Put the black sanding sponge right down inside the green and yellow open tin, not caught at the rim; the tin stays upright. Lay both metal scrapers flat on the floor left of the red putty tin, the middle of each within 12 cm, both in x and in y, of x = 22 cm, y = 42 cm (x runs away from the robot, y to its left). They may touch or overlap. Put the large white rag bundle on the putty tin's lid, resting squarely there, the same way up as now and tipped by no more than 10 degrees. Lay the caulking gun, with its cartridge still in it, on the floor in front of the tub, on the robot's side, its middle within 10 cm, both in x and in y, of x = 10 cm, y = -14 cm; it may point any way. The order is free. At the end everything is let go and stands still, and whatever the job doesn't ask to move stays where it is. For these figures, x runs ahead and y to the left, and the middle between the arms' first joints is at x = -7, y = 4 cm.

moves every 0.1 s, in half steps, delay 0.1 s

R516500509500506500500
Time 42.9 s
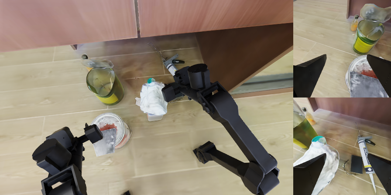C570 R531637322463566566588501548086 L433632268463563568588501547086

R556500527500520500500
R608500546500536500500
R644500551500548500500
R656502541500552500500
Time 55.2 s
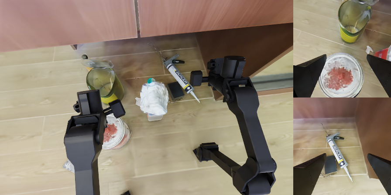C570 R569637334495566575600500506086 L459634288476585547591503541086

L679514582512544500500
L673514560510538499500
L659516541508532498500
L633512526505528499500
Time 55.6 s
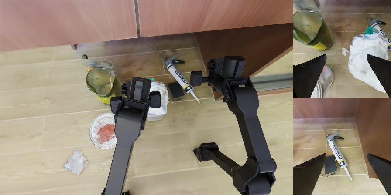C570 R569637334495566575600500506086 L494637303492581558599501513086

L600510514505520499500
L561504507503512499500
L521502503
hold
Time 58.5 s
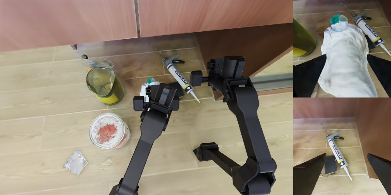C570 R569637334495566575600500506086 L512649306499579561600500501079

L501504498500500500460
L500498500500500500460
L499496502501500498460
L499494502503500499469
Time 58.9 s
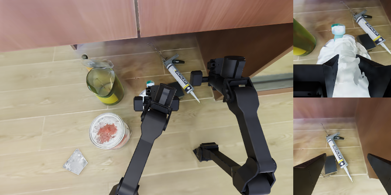C570 R569637334495566575600500506086 L512650306499579561600500501028

L501504498500500500473
L500502500500498500473
L500500500500498500473
L499478497504500500490
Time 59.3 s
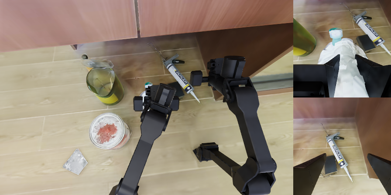C570 R569637334495566575600500506086 L512650306499579561600500502028

L500456496509500501490
L502426485514500499490
L502408476519500499490
L502406460514500499490
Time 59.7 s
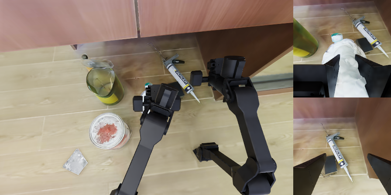C570 R569637334495566575600500506086 L512639303499574567600500502028

L502412448511500502490
L503428451507500500490
L500444461
L500470479
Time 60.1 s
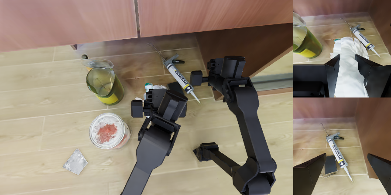C570 R569637334495566575600500506086 L512626295498571570600501502028

L500488493
L502496501
L499496502
hold
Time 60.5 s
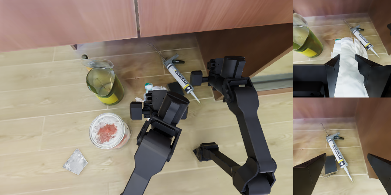C570 R569637334495566575600500506086 L512623294498571570600500502028

hold
hold
hold
hold
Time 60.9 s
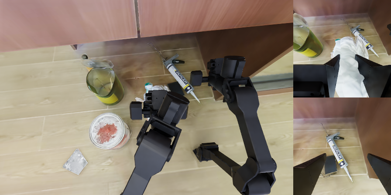C570 R569637334495566575600500506086 L512623294498571570600500502028

hold
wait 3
L484500500
L445500496498496503490
L392504487497490505490
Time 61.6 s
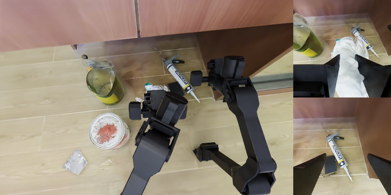C570 R569637334495566575600500506086 L509623293498571570600500503028

L354508474496486507490
L334510455495484509490
L335516437493484508490
L351520426494484506490
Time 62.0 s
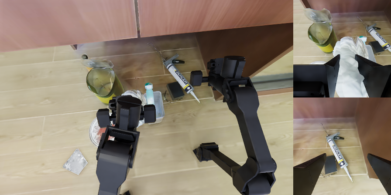C570 R569637334495566575600500506086 L480624287488573568599505513028

L377520425497486505490
L408520435497488505490
L443520455495492504476
L500500500500500500485
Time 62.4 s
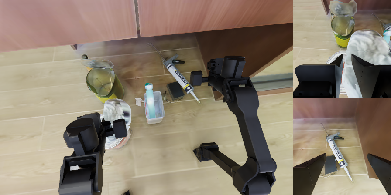C570 R569637334495566575600500506086 L457627274479573565597508522011

L500500500500500500493
L492502493499498502493
L489508491497498501493
hold
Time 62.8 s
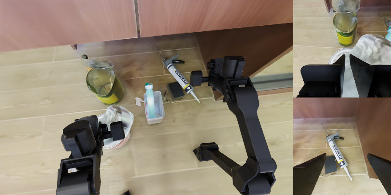C570 R569637334495566575600500506086 L456627273478573564597509522007

hold
hold
hold
hold
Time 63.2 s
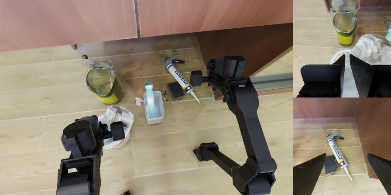C570 R569637334495566575600500506086 L456627273479574564597509522007

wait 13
L491496499
L471488497
L466484494
L479490497
hold
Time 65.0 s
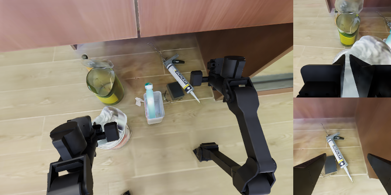C570 R569637334495566575600500506086 L452625272479574564597508522007

hold
hold
hold
hold
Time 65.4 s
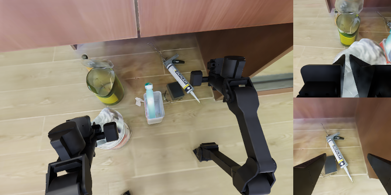C570 R569637334495566575600500506086 L452625272479574564597508522007

hold
hold
L508512498
L524534491
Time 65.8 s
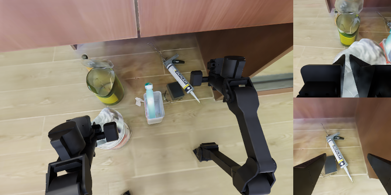C570 R569637334495566575600500506086 L452626272479574564597508522007

L527540490
L513526494
L504510498
hold
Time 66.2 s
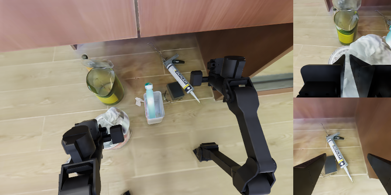C570 R569637334495566575600500506086 L455630270479573565597508523007

hold
hold
hold
hold
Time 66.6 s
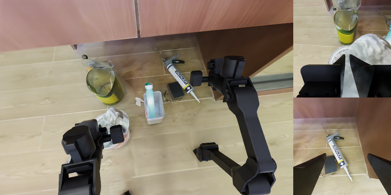C570 R569637334495566575600500506086 L455630270479573565597508523007

hold
hold
hold
hold
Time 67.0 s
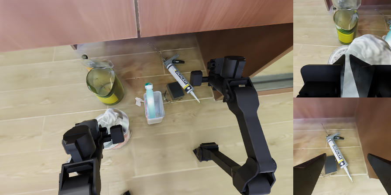C570 R569637334495566575600500506086 L455631270479573564597508522007

L500500500500500500540
L500500500500500500540
L500500500500500500540
L499500502500500500526
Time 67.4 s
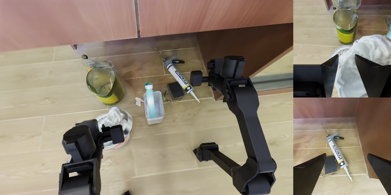C570 R569637334495566575600500506086 L455631270479574564597508522043

L500500500500500500508
L500500500500500500505
hold
hold
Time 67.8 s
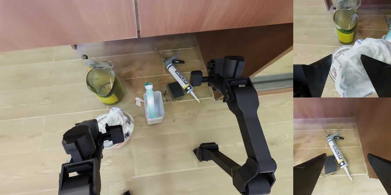C570 R569637334495566575600500506086 L455631270479574564597508522060

hold
L501484498501500498526
L499468497505498496526
L496446486505498491515
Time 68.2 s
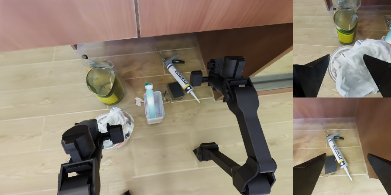C570 R569637334495566575600500506086 L455628270479573565597508523089

L495436476504500489500
L494444474503500490500
L496456479503500495500
L499480490
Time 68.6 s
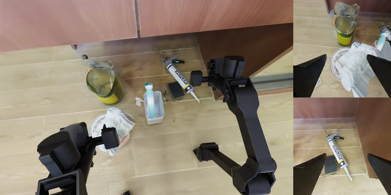C570 R569637334495566575600500506086 L454618266484573567597500524086

L500492496
hold
hold
hold
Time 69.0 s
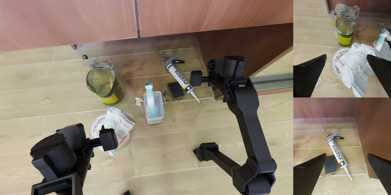C570 R569637334495566575600500506086 L454616265483573567597500524086

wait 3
L492500491
L477500468500494500500
L460498440498486499500
L452498415500482500500
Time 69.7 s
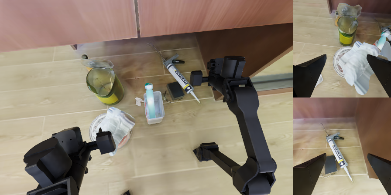C570 R569637334495566575600500506086 L450616260481573566596500528086

L457500399500480500500
L466504395500480500500
L479506400502480501500
L492508414502480501500
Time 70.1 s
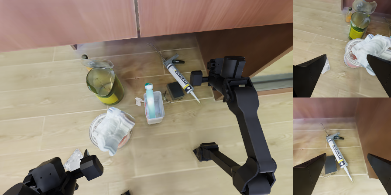C570 R569637334495566575600500506086 L443616242473573563592500540086

L500506436502484501500
L504506461502492501500
L502504485
hold
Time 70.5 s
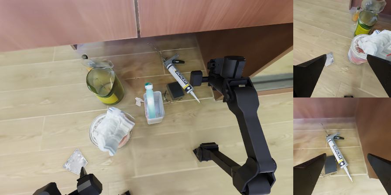C570 R569637334495566575600500506086 L443617230466571561588500548086

hold
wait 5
R492502498500498500500
R471508490505492499500
R445514480512486495500
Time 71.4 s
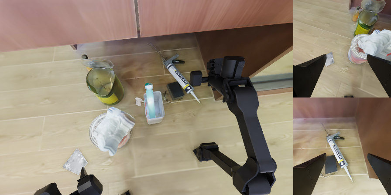C570 R568638333494566575600500508086 L443617230466571562588500548086

R419522468518482497500
R408524456522478499500
R403530444523474500500
R406534434526474503500
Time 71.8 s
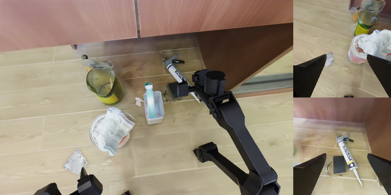C570 R552642326484556581598496521086 L443617230466571562588500548086

R414538430524474507500
R429534431522476510500
R444532438517480510500
R462526450514484508500
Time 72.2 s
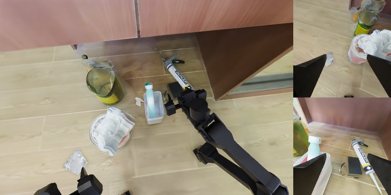C570 R535649312467541585592496538086 L443617230466571562588500548086

R479516469509490505500
R494506487
hold
hold
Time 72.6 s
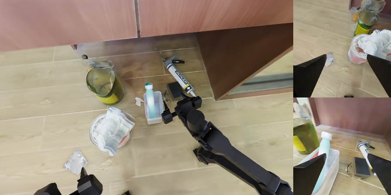C570 R531651307461535585590497543086 L443617230466571562588500548086

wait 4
R490500497500498500500
R465500485501488503500
R432504466501474503500
R403506444502462504500
